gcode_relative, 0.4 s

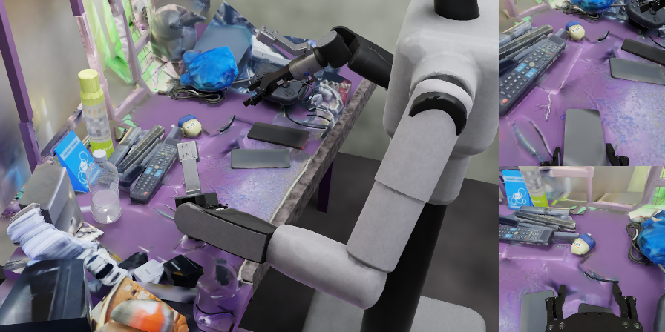R 462 -215 137, 79 13 -60, 17 -98 1, 70. L 453 135 19, 26 -69 -67, -88 -46 13, 70. Camera 27 1017 930, 26 -74 -62, -94 -34 0

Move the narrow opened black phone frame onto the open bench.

T2 G91 G1 X-4.8 Y-1.8 Z-2.1 A1.8 B-4.0 C0.0 S70.4
